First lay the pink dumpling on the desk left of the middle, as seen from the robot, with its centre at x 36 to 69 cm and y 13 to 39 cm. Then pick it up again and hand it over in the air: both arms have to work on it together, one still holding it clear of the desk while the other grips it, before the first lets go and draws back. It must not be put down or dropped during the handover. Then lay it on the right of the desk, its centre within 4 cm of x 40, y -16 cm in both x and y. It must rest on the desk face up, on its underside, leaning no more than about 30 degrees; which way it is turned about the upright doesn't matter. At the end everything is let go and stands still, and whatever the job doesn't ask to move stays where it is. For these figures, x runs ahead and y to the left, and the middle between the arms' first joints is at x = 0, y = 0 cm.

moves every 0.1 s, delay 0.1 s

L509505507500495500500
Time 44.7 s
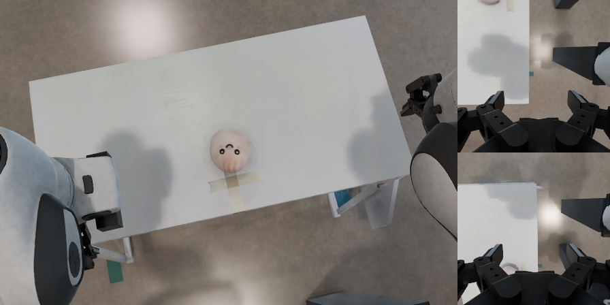C575 R571674299498600501520502402085e596592182 L448680269502600497523496403085e475591157

L517511514500489500500
L530520525500483501500
L536524530500479501500
L539525532500478501500
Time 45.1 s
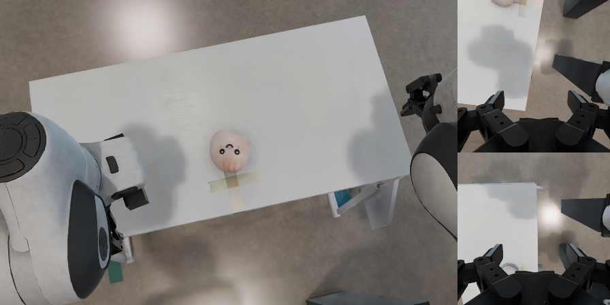C575 R571674299498600501520502402085e596592182 L454683274502600497537497407085e475589162

L538524532500478500500
L537525532501478500500
L537525531501477501500
L537526530500477501500
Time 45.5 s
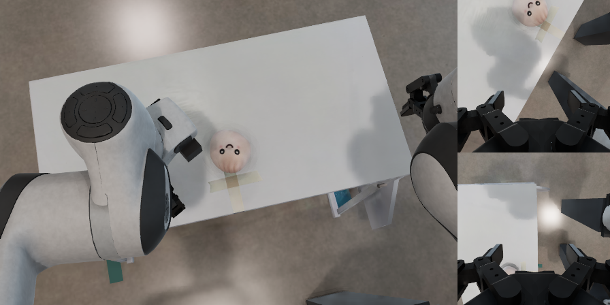C575 R571674299498600501520502402085e596592182 L472695288502600498568498427085e475585179

L536526531500478501500
L535528532500478501500
L534530531500478501500
L534531529500477501500
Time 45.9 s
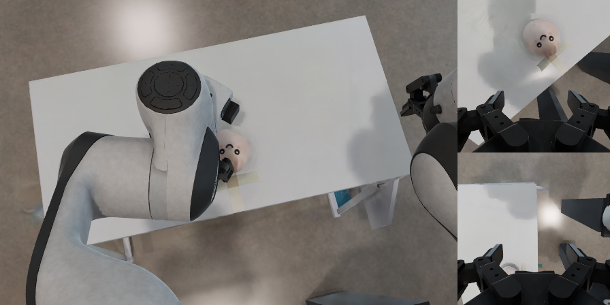C575 R571674299498600501520502402085e596592182 L485705298501600499587498450085e474584196

L532533529501477501500
L525531523501481501500
L520528518500485501500
L510521510500489501500
